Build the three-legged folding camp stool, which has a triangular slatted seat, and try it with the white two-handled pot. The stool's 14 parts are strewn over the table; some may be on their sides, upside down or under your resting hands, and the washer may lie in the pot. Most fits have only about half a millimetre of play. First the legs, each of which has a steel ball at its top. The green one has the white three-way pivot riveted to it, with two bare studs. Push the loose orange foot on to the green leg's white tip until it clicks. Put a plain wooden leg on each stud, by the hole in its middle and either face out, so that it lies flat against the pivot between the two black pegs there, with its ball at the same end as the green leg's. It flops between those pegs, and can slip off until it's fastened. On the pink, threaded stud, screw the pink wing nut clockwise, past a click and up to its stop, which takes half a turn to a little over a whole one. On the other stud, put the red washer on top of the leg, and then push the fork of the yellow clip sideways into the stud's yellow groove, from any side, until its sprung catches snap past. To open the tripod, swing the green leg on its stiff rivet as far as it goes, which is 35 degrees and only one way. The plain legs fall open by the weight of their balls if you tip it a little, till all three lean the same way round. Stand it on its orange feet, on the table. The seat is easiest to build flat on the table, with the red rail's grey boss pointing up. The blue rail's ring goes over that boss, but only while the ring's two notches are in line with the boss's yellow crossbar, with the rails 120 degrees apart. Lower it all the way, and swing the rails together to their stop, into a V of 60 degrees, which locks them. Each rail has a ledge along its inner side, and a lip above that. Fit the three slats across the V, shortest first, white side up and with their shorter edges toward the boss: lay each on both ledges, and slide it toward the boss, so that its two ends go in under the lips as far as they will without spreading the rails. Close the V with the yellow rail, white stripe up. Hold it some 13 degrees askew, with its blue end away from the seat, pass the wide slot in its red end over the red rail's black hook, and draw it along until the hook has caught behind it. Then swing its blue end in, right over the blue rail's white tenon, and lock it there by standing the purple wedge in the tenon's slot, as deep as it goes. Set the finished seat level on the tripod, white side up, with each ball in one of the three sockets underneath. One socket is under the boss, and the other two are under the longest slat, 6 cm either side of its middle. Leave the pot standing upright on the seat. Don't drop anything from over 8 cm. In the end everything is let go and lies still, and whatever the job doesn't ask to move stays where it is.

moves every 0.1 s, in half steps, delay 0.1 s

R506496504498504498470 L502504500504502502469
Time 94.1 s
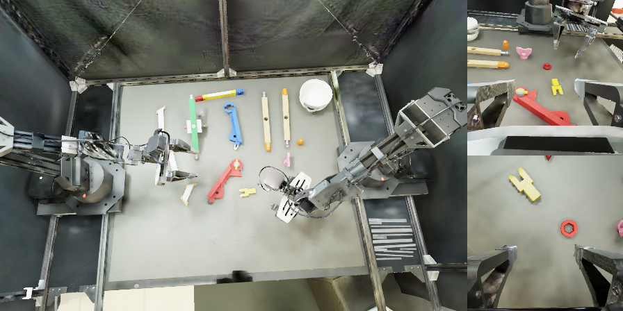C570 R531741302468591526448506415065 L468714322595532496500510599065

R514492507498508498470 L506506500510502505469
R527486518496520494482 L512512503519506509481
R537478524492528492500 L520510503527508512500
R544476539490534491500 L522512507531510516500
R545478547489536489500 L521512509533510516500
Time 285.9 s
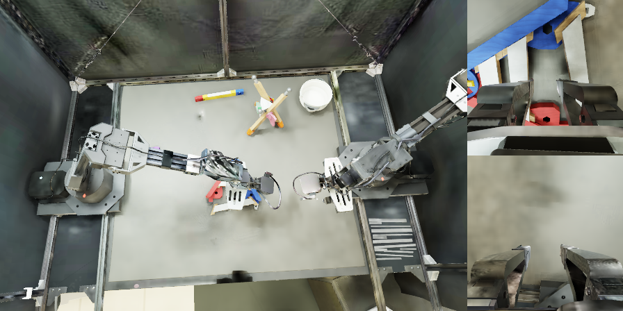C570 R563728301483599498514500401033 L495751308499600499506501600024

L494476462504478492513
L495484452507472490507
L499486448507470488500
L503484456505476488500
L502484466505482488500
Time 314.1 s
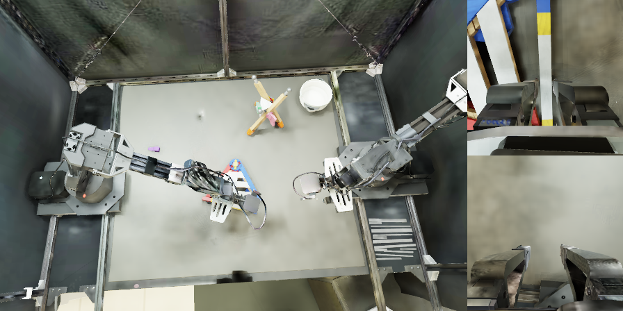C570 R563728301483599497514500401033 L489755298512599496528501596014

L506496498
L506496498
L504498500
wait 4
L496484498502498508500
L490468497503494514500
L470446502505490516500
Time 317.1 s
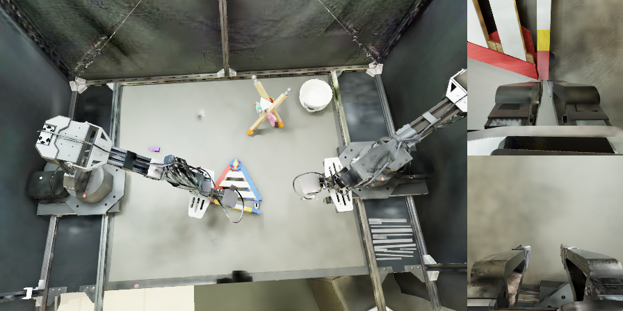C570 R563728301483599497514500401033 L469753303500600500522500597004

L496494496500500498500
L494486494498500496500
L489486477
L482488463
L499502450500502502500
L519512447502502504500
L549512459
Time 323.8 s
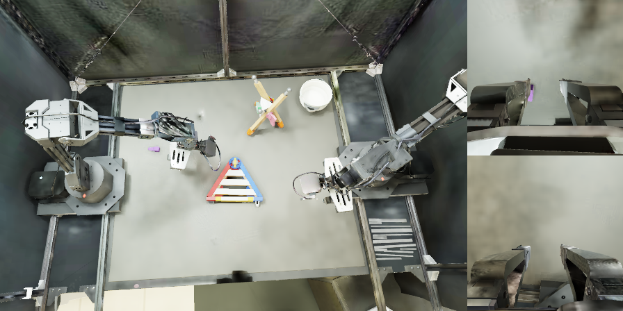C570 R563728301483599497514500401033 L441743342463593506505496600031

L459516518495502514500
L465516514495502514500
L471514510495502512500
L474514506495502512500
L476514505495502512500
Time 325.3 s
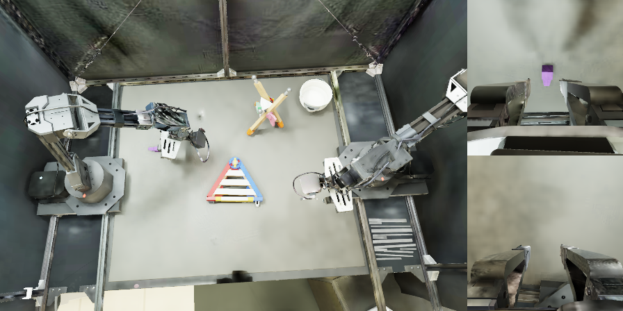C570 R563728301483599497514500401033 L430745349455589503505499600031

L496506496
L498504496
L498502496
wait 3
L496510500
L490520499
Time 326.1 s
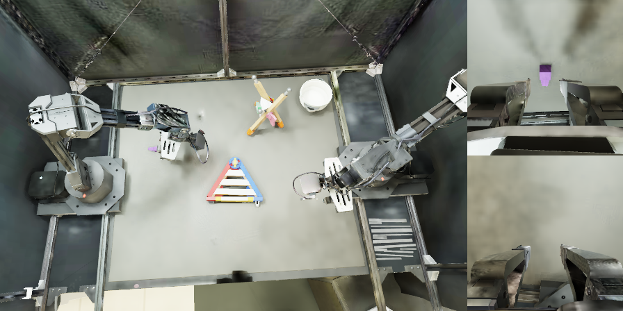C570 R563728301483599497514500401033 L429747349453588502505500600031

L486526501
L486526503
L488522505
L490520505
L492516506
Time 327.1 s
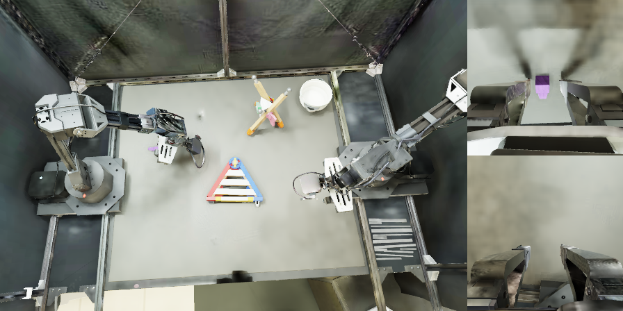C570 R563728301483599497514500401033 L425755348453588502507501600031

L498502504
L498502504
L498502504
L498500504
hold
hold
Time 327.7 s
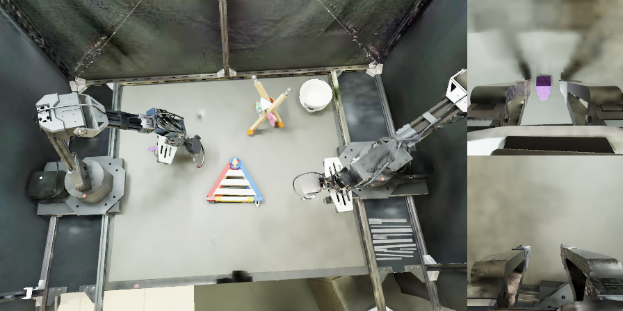C570 R563728301483599497514500401033 L425755349453588502506501600031

hold
hold
hold
L500500500502500500469
L500500500502500500469
L512480505502500494483
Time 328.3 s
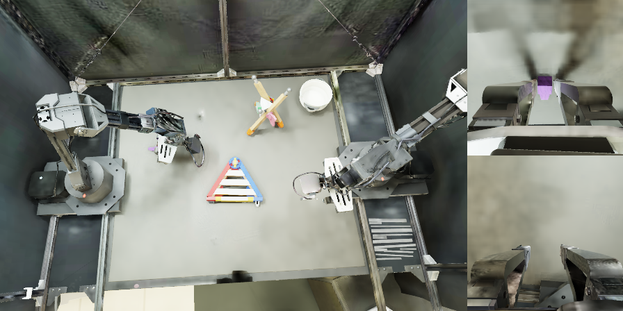C570 R563728301483599497514500401033 L425755349453588503506500600017

L525462510505500488486
L530442508505500484486
L528432506505500482486
L524440497503500476490
L522452493504500468490
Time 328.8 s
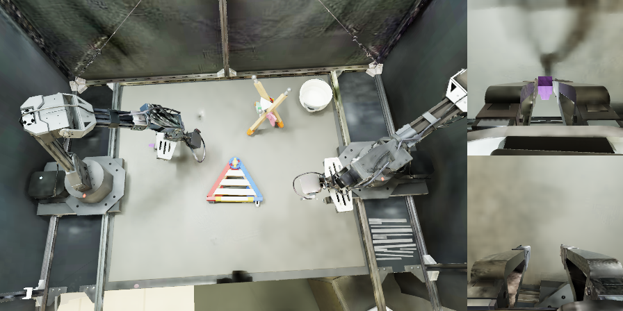C570 R563728301483599497514500401033 L428747350459591504504497600015

L533460492504500462490
L543464493505502458490
L555464493503502456490
L561466492503502454490
L567470486503504454490
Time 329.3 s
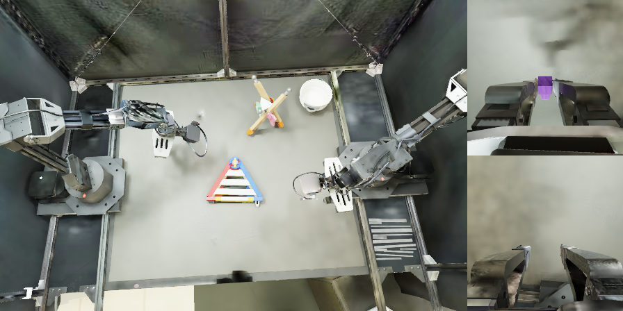C570 R563728301483599497514500401033 L436739348487599507502493600015

L575470484503504454490
L584476477501506456490
L588478471501508456490
L568486474500508468490
L570488476500508472490
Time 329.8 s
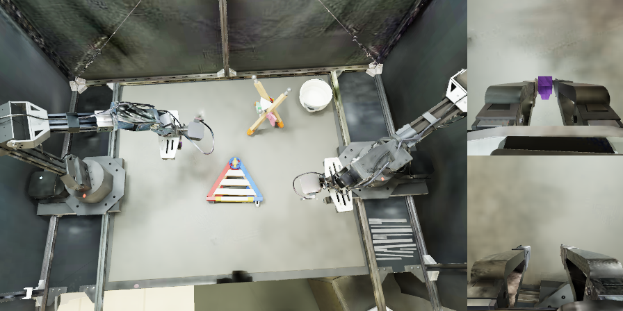C570 R563728301483599497514500401033 L451735345518598507501492600015

L576492474500508474490
L590494471500508472490
L571494478499506478490
L572492474499506478490
L578494469499508476490
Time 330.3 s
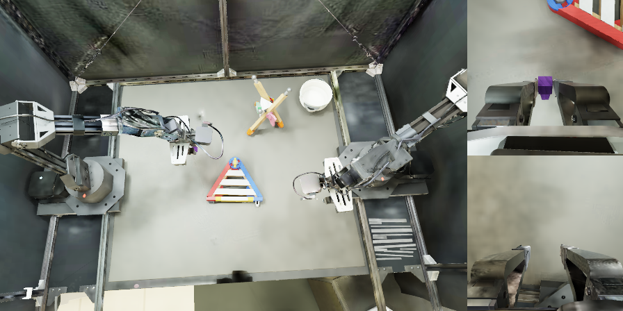C570 R563728301483599497514500401033 L464735341534594506503493600015

L589494459498510472490
L593494455498508472490
L593492453498506472490
L591490453500506472490
L589490449500506472490
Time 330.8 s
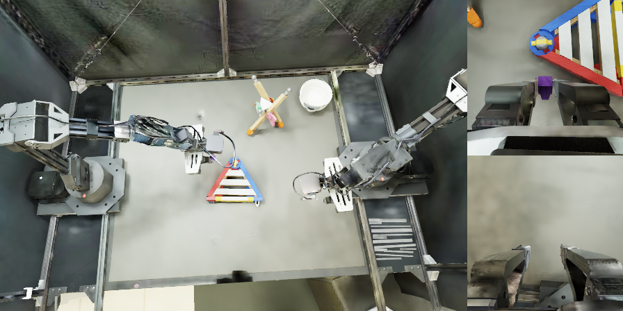C570 R563728301483599497514500401033 L480736333550586502506494600015

L587488449500506472490
L585486449498506472490
L585484447498504472490
L583484445500504472490
L582484443500504472490
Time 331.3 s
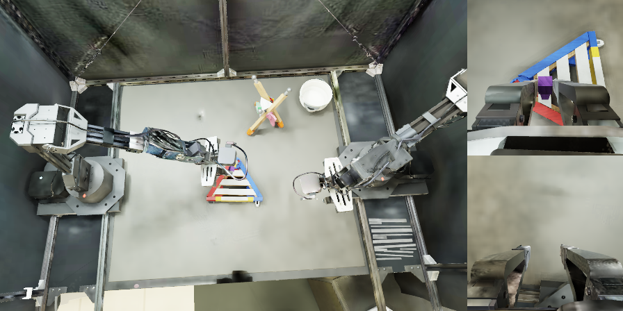C570 R563728301483599497514500401033 L495736323565576500508494600015

L580482439498502472490
L578482435498502470490
L574480434500502468490
L564484428502500468490
L559484421502496466490
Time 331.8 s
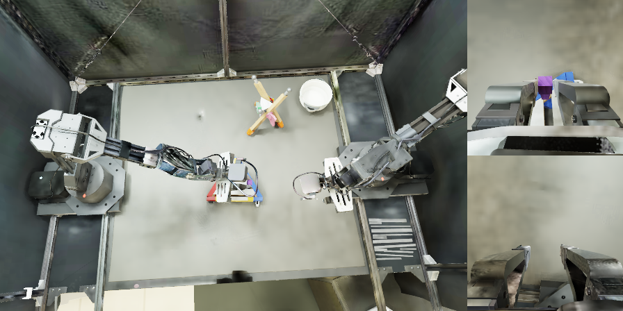C570 R563728301483599497514500401033 L510736311578563499507493600015

L546488427500496470490
L527502444501496476490
L512514463503496484490
L502520472503498488490
L496522474500498492490
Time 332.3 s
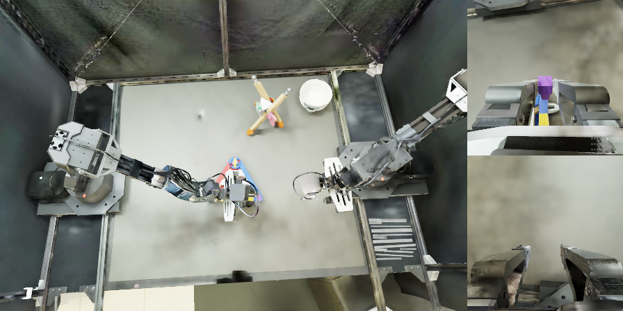C570 R563728301483599497514500401033 L515738300587550503502491600015

L497510478
L501508484
L503510488
L503510490
L503502490
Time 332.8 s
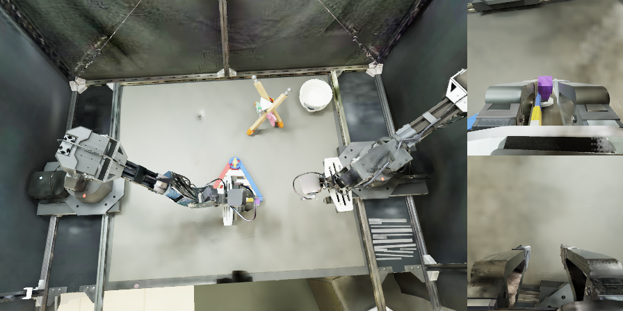C570 R563728301483599497514500401033 L515743299587548504501491600015

L503496490
L503494490
L503494490
L502494492
L502494494
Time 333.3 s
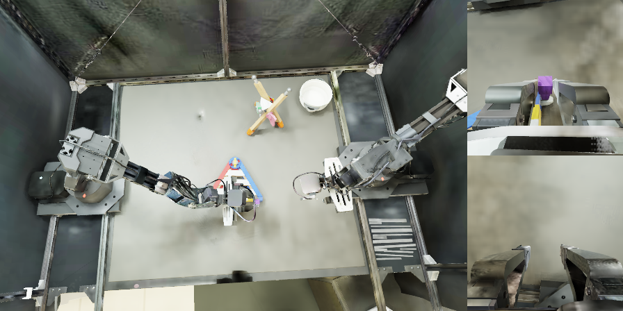C570 R563728301483599497514500401033 L515744298588548504501491600015

L500498502
L501498510
L501498514
L501498516
L501498516
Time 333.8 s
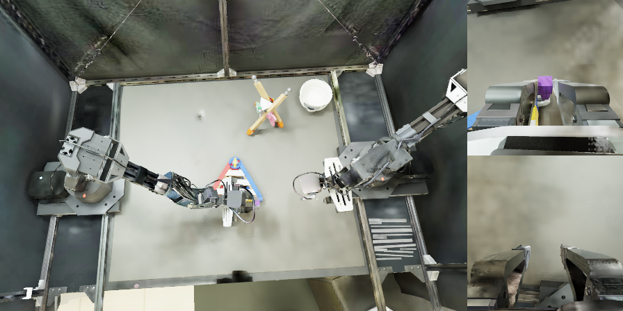C570 R563728301483599497514500401033 L515744298588547502503491600015

L501498514
L501496510
L501496512
L501496510
L502496506
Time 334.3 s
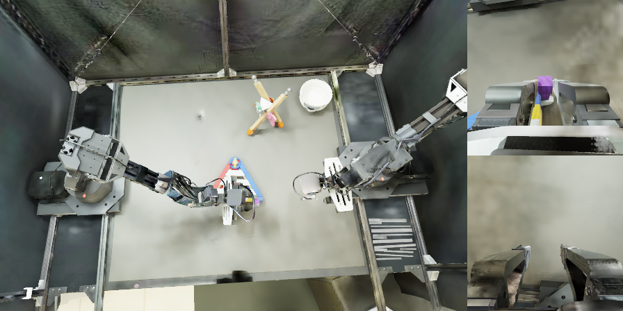C570 R563728301483599497514500401033 L515744299588548503502491600015

L502496502
L502496502
L502496502
L502496500
L502496500
hold
hold
hold
L502500500
L502502500
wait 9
L500506500
L500508500
L500512502
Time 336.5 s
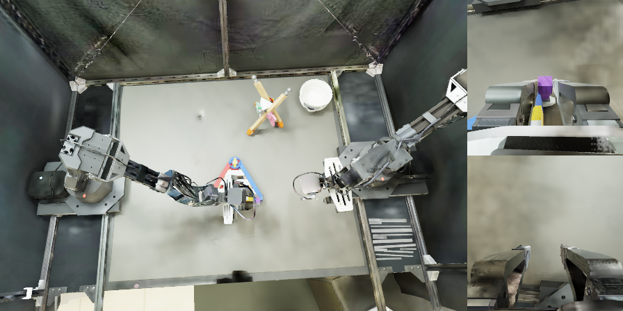C570 R563728301483599497514500401033 L515744300588547503502491600015

L500514502
L498516504
L498516504
L498516504
L498514504
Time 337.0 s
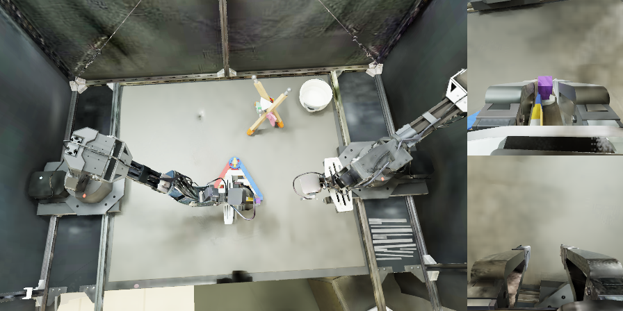C570 R563728301483599497514500401033 L516745300588547503502491600015

L496514504
L498510504
L498506504
L498504502
L498504502
L498504502
L498504502
L498504502
L498502502
L498502502
L498504502
L498502502
L498502502
L498502502
L498504502
L498504502
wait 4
L500502500502500500516
L500502500502500500516
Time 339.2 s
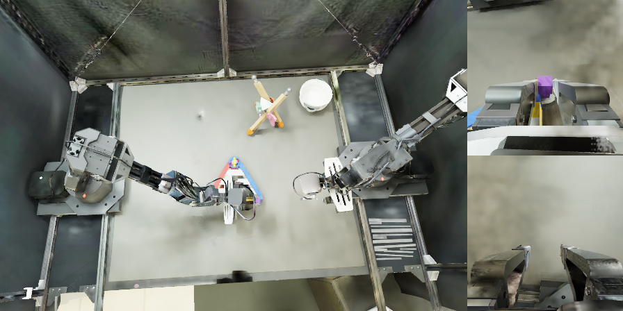C570 R563728301483599497514500401033 L516747300588547503502491600016

L498484500500500498513
L498460494500502492500
L483444491500504492500
L469430490500502492500
L463424508498500496500
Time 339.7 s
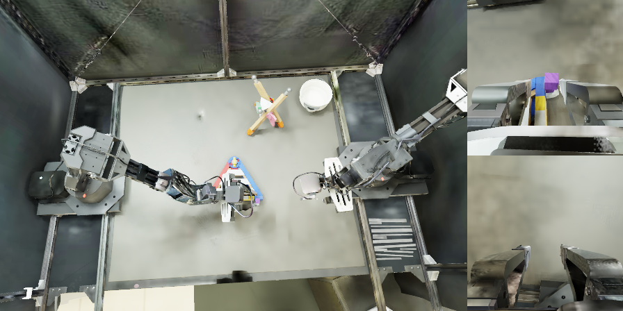C570 R563728301483599497514500401033 L513745302588547504500491600030

L465424524496498498500
L479442519
L486454537498496502500
L487460551498496506500
L486458559498494506500
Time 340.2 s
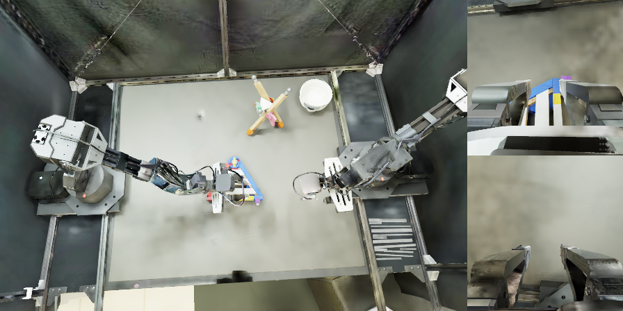C570 R563728301483599497514500401033 L506735308587550505498493600030

L482460565498494508500
L476466565497494510500
L474468565497494510500
R486496505500500500490 L470470566497494510500
R471492508500502502490 L466472564497494510500
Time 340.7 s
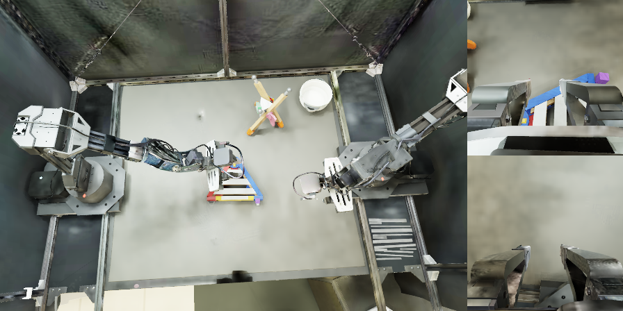C570 R563728301483599498514500401031 L501730325581558510492495600030

R459488510500504502494 L462474564497492512500
R445492517 L458474562497492512500
R434500524500504498500 L454476559497492512500
R426504532500508496500 L454478559497492512500
R447502521500506498500 L470482538500496508500
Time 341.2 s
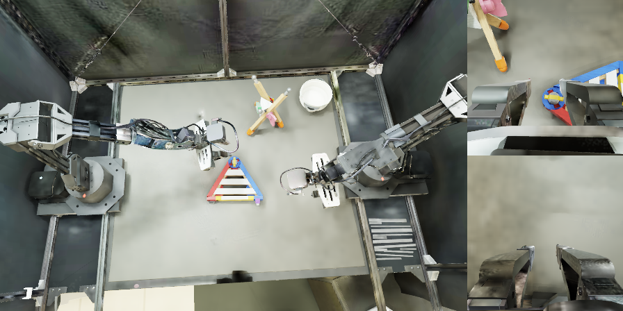C570 R554728305485599499513501401024 L491727340573567513484497599030

R445504519500504500500 L468484534500496508500
R433506516500504500500 L460482540499494510500
R420508523500506498500 L447482551497490512500
R441504518 L462484538498492508500
R441506514500504498500 L462486532497494510500
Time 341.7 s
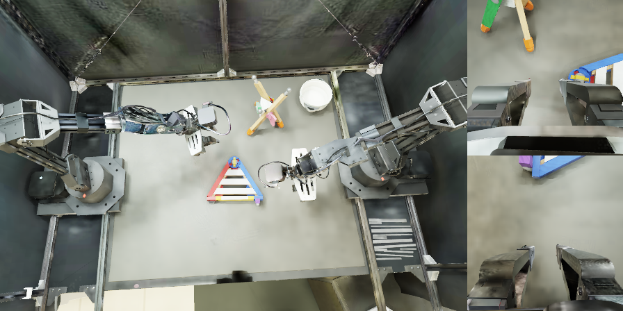C570 R541730310488599500509501400024 L481725351565574517478497598030

R431508514500504498500 L454486531497494512500
R419512517 L443484541495490514500
R443506515 L464484530498492506500
R441506513500504500500 L462484526498494506500
R431508512500504498500 L454486525497494510500
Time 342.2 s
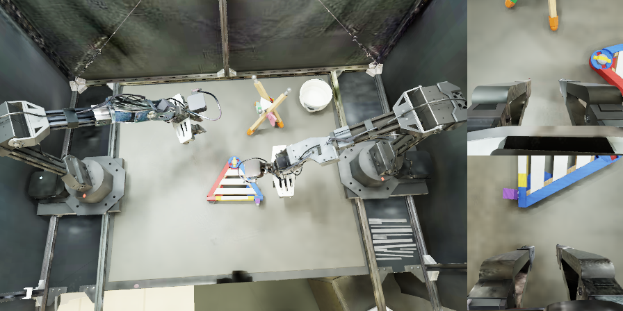C570 R528734313491600501507502400024 L470724359557580518472498596030

R419512515498504496500 L440488532495490514500
R417514515498506498500 L434488534495490514500
R415516513498506498500 L432488528495490514500
R415514511498504498500 L432488526495490514500
R423518509498504496500 L429490522493488516500
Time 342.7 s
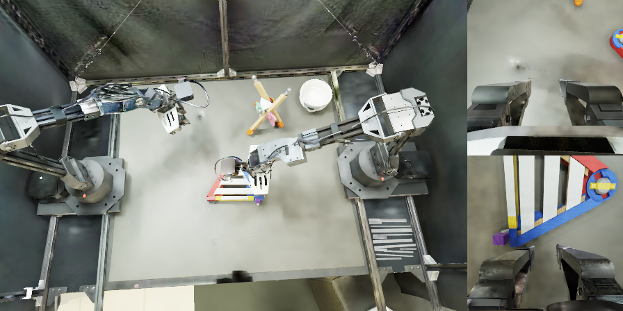C570 R512739316495600501503501400024 L455723366546587519464499593030

R429522508498504496500 L425490520493488518500
R436520506498504496500 L429492518493488516500
R448508501 L435496512491488515500
R462498500 L445500509491490513500
R472490500498500502500 L456502503493492512500
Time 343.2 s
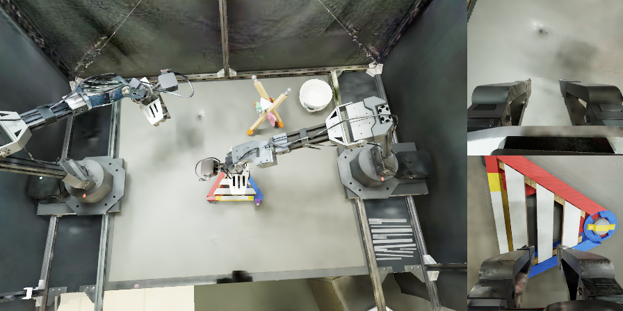C570 R500746317501600501500501400024 L439722370532593517456499590030

R476488501 L466500504493494510500
R480488501 L474500502496496508500
R484486501 L482500503496496506500
R488484499 L488496503
R490482499 L490494501500498502500
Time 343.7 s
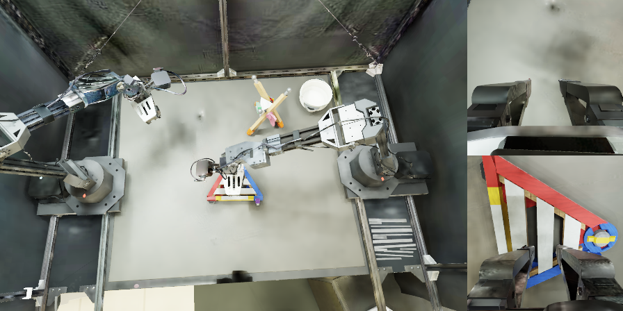C570 R497747317502600500500500400024 L431723371525596514451500587030

R490482499 L492494502500498502500
R492482500 L492496502
R494484500 L490496501498498502500
R496486500 L490496501
R496488502 L496496500498500502500
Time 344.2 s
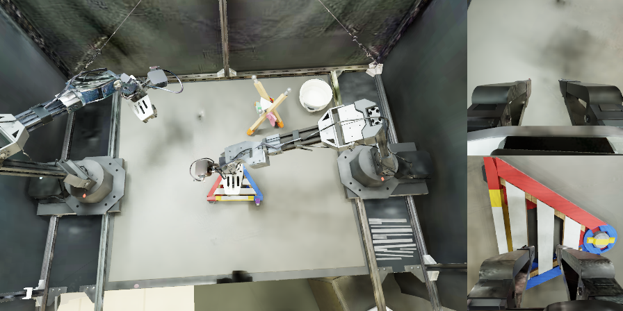C570 R496747317501600500501500400024 L428723371523596513449500586030

R496488500
R498490500 L504496500
R498492500 L506496502
R498496500 L508496502
L506496502
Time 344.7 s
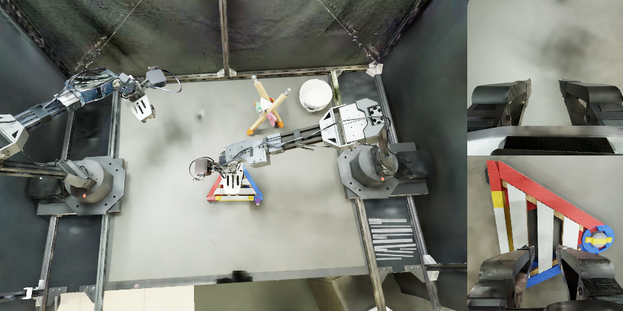C570 R495746317500600500501500400024 L427723371522597512449501586030

L506496502
L504498502
L504498500
hold
hold
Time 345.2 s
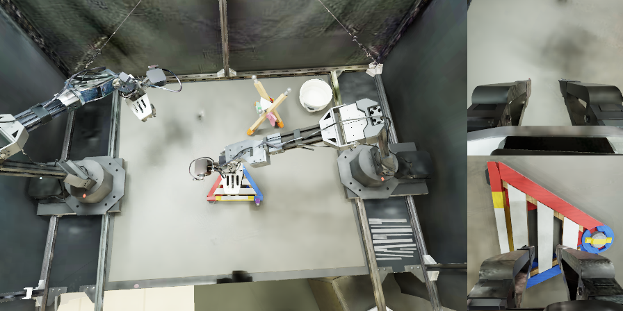C570 R495745317500600500501500400024 L427722371522597513449501586030

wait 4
R500508502500502500500
R500516502
R500522504
R504530504
R510530503
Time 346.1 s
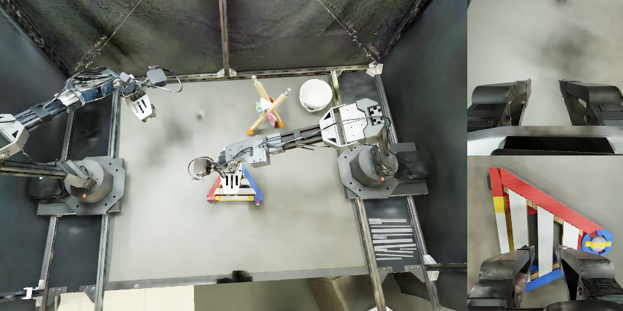C570 R494745317497600500500500400024 L427722371522597513449501586030

R512530501502502492500
R514526501502500492500
R514524501500500492500
R512522503500500494500
R512522501500500494500
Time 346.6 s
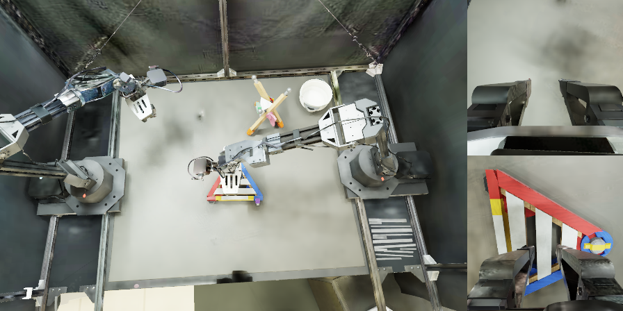C570 R494747318497600500500500400024 L427722371522597512449501586030

R510518499
R508512498
R504510500
R502512500
R500512500
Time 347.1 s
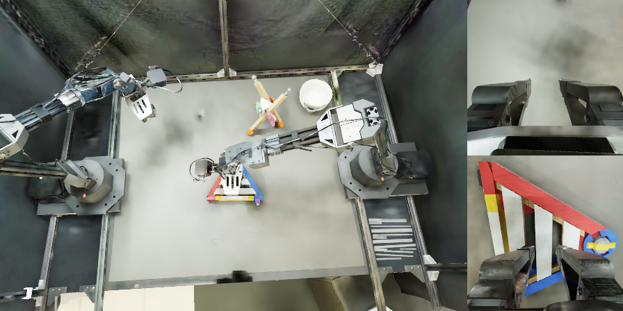C570 R495749318500600500500500400024 L427722371522597512449501586030

R500514500
R500514500
R500512500
R500510500
R498510500
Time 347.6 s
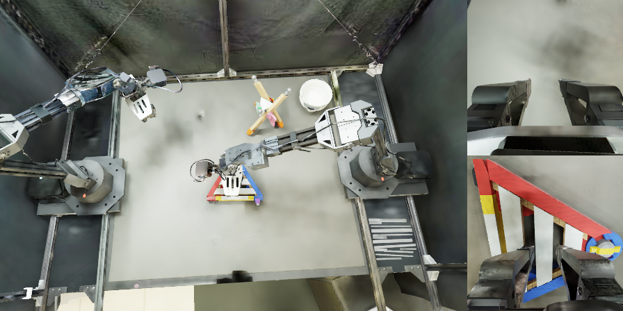C570 R495752318500600500500500400024 L427722371522597512449501586030

R500508500
R500504500
hold
hold
R500500500500500500476
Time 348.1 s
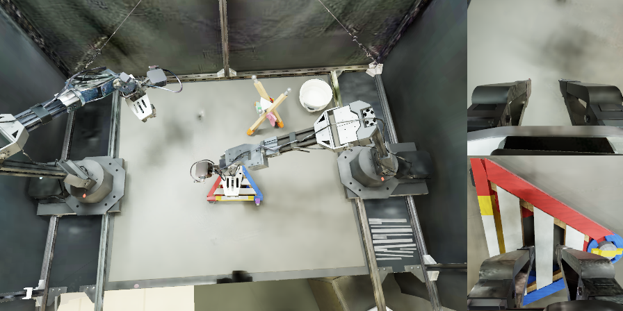C570 R495753317500600500500500400024 L427722371522597512449501586030

R500500500500500500476
R500500500500500500481
R500500500500500500481
R500500500500500500481
R488472499500500506490
R478444499499500510490
R480418499499500510490
R480394501499498512490
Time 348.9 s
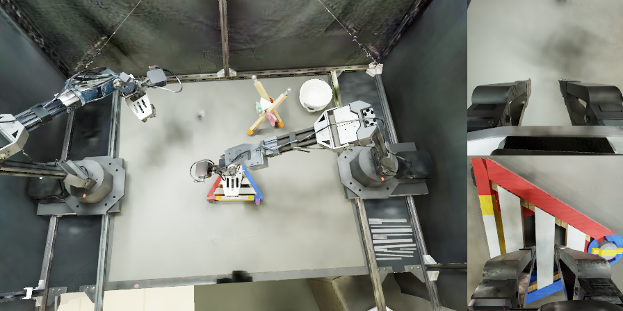C570 R495751318500600500500500400020 L427722371522597512449501586030

R488378505499494512490
R494368508499490510490
R499360514499486510490
R503356522499486510490
R508358535500484508490
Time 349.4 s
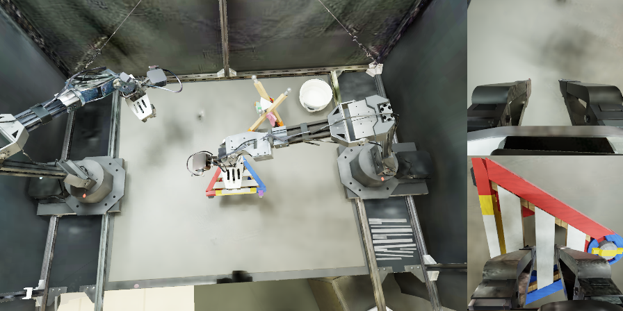C570 R496731319499600500507500400020 L427722371522597512449501586030

R512360541502482508490
R517366549502480508490
R523372555501478510490
R528382566501478510490
R532388572502480508490
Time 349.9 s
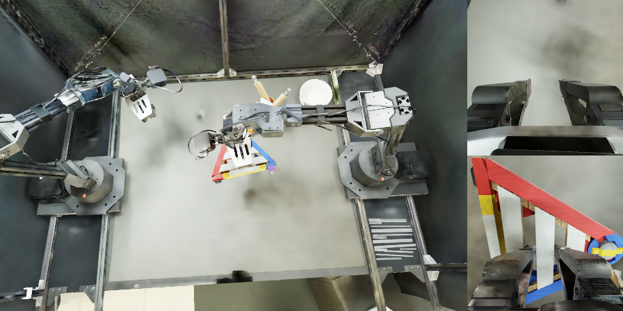C570 R500708329499600500524501403020 L427722371522597512449501586030

R535396580502478508490
R539404584504478508490
R537420582504480508490
R536436576504484508490
R530446564502486508490
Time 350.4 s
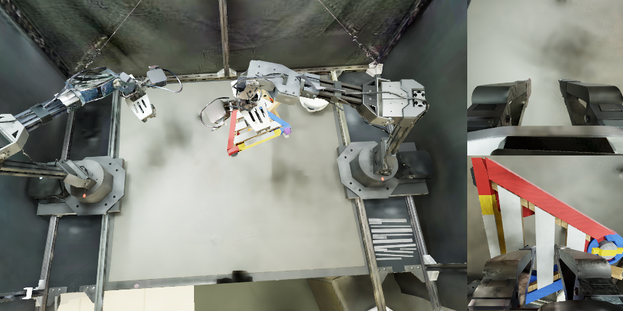C570 R508692346498600501541501409020 L427722371522597512449501586030

R532460564502486506490
R536472566502484502490
R536480564502486502490
R536490564502488502490
R536494566502486502490
